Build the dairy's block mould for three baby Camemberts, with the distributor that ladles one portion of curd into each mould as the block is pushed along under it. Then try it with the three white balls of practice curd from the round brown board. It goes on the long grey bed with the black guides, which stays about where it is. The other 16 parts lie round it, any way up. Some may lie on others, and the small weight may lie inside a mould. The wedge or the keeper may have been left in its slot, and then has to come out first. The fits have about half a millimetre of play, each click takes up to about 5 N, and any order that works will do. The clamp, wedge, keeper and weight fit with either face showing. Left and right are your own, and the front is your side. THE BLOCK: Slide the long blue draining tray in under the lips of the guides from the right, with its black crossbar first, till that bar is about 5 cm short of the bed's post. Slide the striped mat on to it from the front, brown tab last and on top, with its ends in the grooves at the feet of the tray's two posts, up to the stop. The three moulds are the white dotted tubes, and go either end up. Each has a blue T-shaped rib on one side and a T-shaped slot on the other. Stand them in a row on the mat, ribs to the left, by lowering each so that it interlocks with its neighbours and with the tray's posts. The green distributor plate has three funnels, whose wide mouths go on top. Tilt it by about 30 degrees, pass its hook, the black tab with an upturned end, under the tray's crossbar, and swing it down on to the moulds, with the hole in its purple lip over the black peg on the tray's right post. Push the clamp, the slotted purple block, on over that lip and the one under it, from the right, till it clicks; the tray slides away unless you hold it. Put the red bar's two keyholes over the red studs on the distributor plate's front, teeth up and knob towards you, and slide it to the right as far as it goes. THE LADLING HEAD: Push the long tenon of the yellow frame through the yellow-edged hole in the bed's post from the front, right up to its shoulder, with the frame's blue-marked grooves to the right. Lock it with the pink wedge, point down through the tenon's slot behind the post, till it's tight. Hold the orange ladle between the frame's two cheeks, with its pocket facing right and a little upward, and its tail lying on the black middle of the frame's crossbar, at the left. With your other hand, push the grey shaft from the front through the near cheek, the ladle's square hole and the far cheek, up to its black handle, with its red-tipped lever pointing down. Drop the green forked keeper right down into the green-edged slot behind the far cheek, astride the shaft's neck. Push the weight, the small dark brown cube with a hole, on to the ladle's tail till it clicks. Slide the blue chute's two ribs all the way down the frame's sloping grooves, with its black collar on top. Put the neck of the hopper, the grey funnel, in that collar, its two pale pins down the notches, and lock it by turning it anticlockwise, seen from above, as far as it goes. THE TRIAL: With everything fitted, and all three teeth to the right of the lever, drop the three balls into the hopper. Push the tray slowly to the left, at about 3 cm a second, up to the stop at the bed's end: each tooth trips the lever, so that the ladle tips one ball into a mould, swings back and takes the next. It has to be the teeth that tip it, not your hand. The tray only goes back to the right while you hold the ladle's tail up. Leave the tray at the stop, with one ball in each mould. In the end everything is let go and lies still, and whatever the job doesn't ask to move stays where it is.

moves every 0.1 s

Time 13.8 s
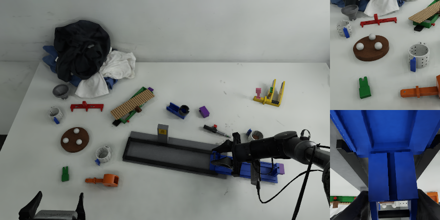C555 R540681329425564513482498402034 L431659295496533594599514500100

hold
R500500500500500500509
hold
R498500501
R496500501
R493500502
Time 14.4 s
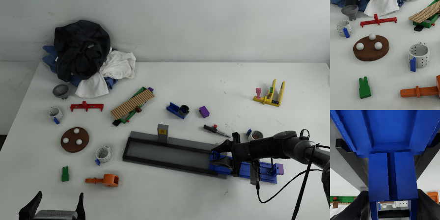C555 R540681329425565513482498402034 L431659295496533594599514500100

R491500502
R492500502
R492500502
R492501502
R492501502
